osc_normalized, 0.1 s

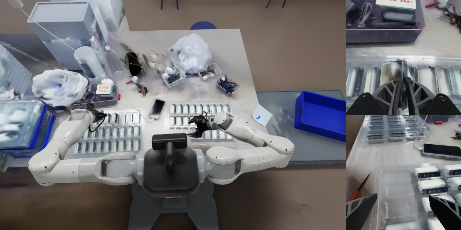R 312 -119 102, 12 75 -65, 99 -16 0, 78. L 418 454 133, 53 -7 -84, 1 -100 9, 6. Camera -164 -14 1232, 46 0 -89, -3 -100 -2

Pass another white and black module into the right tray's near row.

[0.020, 0.115, 0.062, -0.007, -0.015, -0.033, -1.00, -0.034, -0.158, 0.015, 0.001, -0.009, -0.041, 1.00]
